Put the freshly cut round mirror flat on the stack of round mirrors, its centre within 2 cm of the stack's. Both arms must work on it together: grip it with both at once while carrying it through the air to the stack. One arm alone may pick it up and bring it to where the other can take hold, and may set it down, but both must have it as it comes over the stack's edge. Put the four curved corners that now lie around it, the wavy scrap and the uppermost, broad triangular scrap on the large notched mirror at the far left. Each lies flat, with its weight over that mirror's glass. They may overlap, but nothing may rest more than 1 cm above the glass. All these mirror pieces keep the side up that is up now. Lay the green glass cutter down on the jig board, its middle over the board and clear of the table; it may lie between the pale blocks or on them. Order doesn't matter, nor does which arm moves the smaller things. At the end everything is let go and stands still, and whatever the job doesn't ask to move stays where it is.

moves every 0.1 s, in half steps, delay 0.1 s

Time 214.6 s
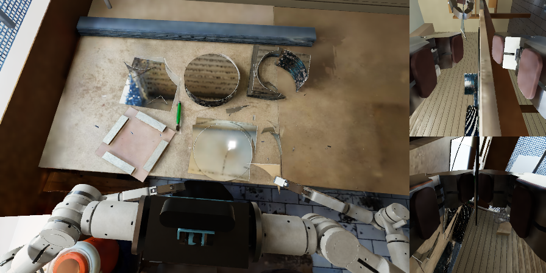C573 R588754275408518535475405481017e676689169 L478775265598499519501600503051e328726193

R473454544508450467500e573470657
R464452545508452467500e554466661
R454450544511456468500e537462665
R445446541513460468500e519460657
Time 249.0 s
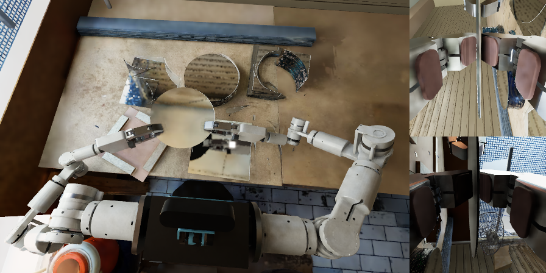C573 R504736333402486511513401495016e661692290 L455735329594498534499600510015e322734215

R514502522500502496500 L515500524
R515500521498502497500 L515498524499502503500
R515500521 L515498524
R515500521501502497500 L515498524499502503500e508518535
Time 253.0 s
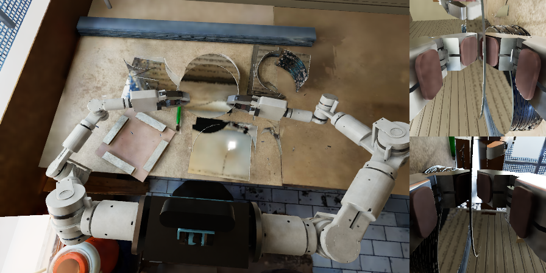C573 R533746372404513526488401503016e662674288 L484745375597515519484599504015e342740280

R507514515 L507514519499502503500
R504508510 L505508511
R501512506498500497500 L502508508498500501500
R500516504 L500514504497500502500
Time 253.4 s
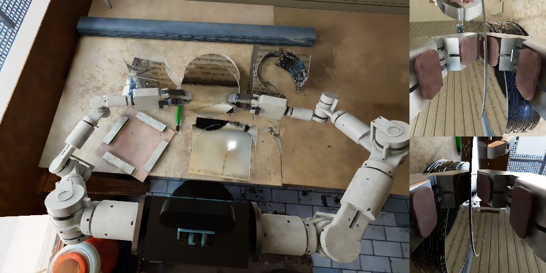C573 R535748375405515527485401504016e660674289 L485748377597518518482598503015e344739284

R498514504498500497500 L500516504
R500514504 L501514506499500503500
R499514503e501510502 L500512504
R500510504499500498500 L499508503498500501500
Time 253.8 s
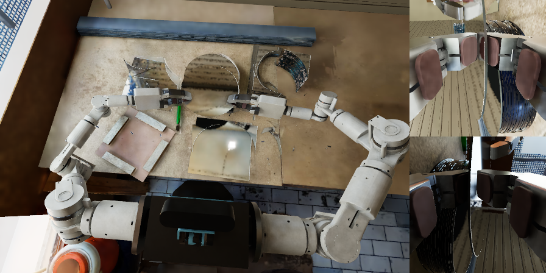C573 R535751376405518527483402505016e659674290 L485751379596519518480598502015e345739285

R499508503 L501510502
R498510501497500499500 L501508502498498501500
R500510500 L501508502
R501510502 L500508500
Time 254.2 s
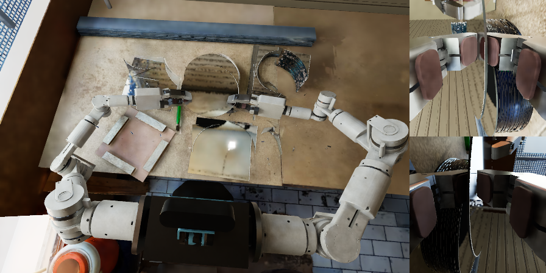C573 R535753376405519526482402507016e659675291 L485753379596520518479598501015e345739285

R500508500 L500508500
R500506500 L500508500498500501500
R500506500499500498500 L500506500
R498506501 L501504502
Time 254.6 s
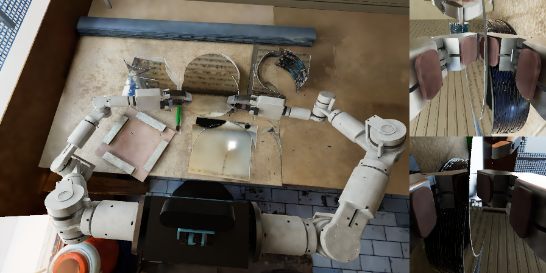C573 R535755376405519526482402507016e658676291 L485754379596521518479598500015e345739285

R498504501 L499504503
R500504500 L498504501
R500504500 L500504500
R500506500 L500504500499500503500
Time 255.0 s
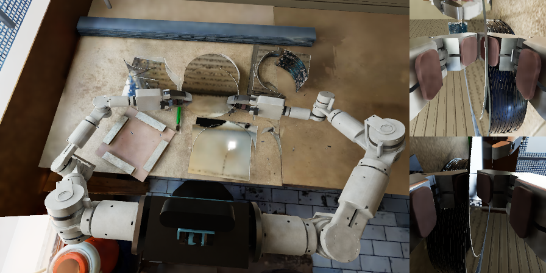C573 R535756376406520526481402507016e658676291 L485755379596521518479598500015e346739285

R500506500 L500504500
R498506501499500498500 L501504502
R499504503 L501504502
R500504500 L500504500
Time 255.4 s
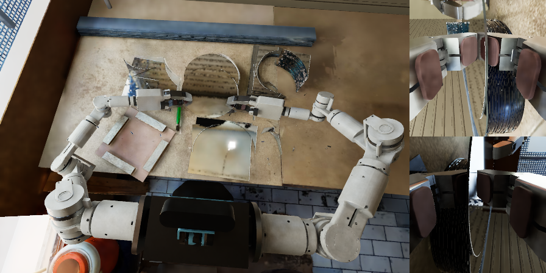C573 R535758376406521526481402508016e658677292 L485757379596522518477597499015e346739285

R500504500 L500504500
R500504500 L500504500
hold
hold
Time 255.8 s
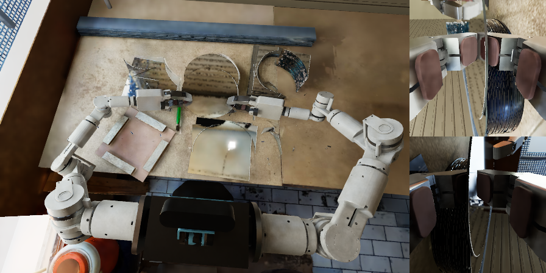C573 R535758377406521526481402508016e658677292 L485757379596522518477597500015e346739285

hold
hold
R500500500500502500521 L500500500498500501522
R500500500500502500521 L500500500498500501522
R497498499498500501505 L500500500500500500505
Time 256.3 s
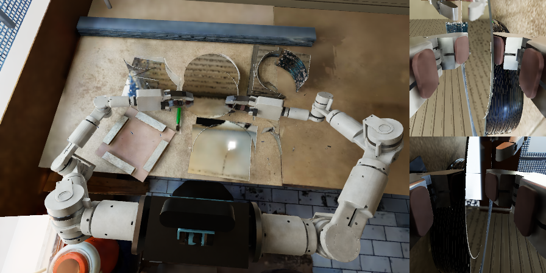C573 R534758376406520526481402508035e658677292 L485757379596522518477597499034e346739285

hold
R502500487 L498500489
R504500476 L495500477
R505500474 L493500474
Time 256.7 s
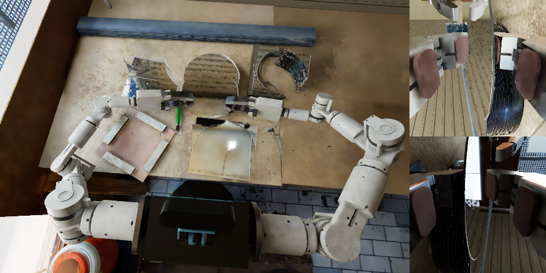C573 R534758374406520526482402508035e659677291 L486757377596522518477597500035e345739284

R505500474 L493500474
R503500475 L492502472
R503500475 L492502472
R504500472 L493502474
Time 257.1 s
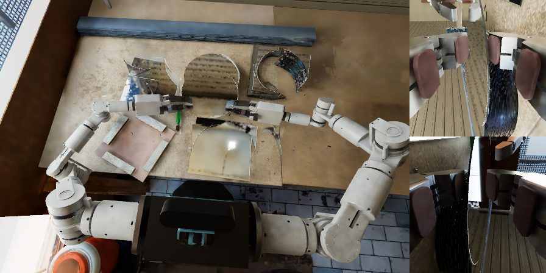C573 R534758368406520526482402508036e662675288 L484757371596523517477597499035e341740280

R505498474 L493500474
R502500485 L495500484
R502500485 L497502483
R503500477 L495500477
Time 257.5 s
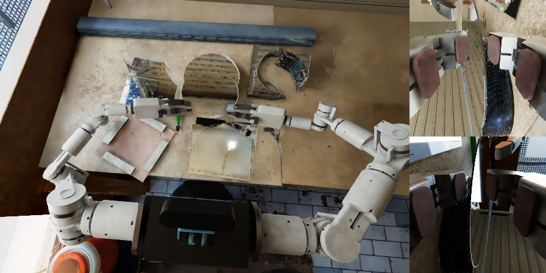C573 R535758364406520526482402508036e665674285 L483757367596523517477597499035e339740276

R505498474 L493502474
R504498472 L493502474
R503500475 L494500471
R503500475 L494500471
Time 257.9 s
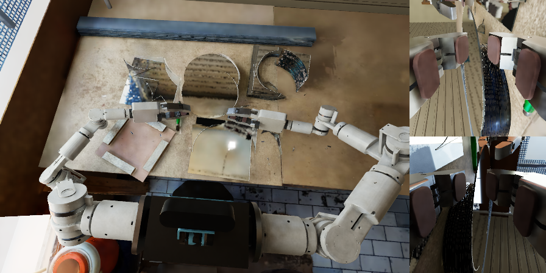C573 R536758358406520526482402508036e668673282 L482757361596522517477597499035e336740271

R505500474 L493502474
R505500474 L493502474
R502500485 L495502484
R500484500 L497488499
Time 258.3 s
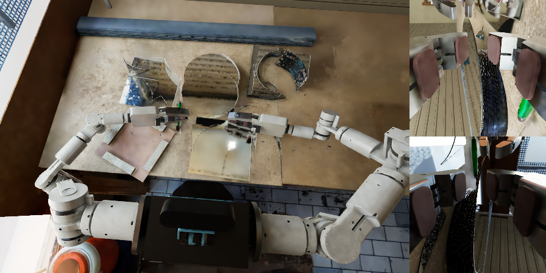C573 R536758353406520526482402508036e670672279 L481758356596522517477597499035e333740267

R501468509 L500474507
R502480518 L502482518
R501494525 L502494527
R501500528 L502498529
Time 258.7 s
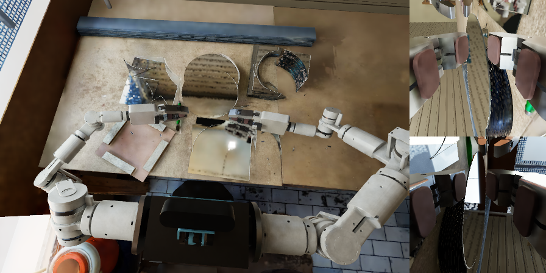C573 R537753356406520527482402508036e670670279 L480754359596522518477597499035e333738269

R501500528 L502498527
R502500527 L502498527
R501500525 L502498527
R501500525 L502500527
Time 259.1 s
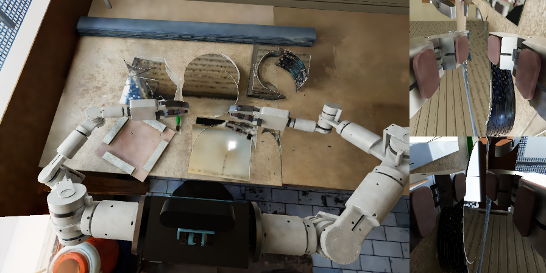C573 R538754361406520527482402508036e667670282 L480754365596523518477597499035e336739273

R501500528 L502500527
R502500529 L502498527
R501500528 L503498528
R501502528 L503500528
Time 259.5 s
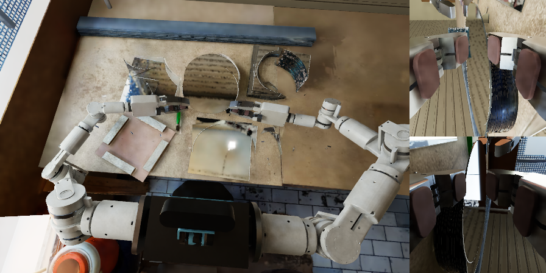C573 R538754367406520527482402508036e665672285 L481754370596523518477597499035e339738278

R501502528 L502498527
R502500518 L502498518
R502500518 L502498518
R501500525 L501500525
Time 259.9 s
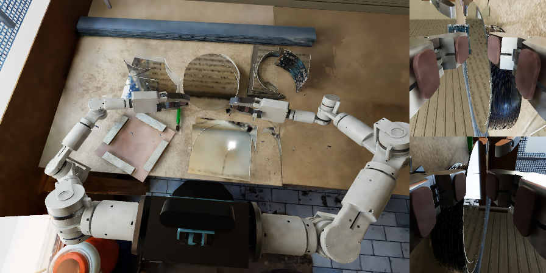C573 R539754372406520527482402508036e662673288 L481754375596523518477597499035e341738282

R501500528 L502498529
R501500528 L502498529
R501500528 L503498528
R500500516 L502498515
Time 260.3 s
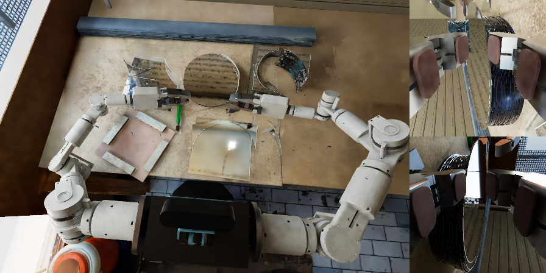C573 R539754378406520527481402508036e659674290 L482754381596523518477597499035e345737286

R500500516 L502498515
R500500523 L501500525
R500500519 L503500520
R499496498 L501494497
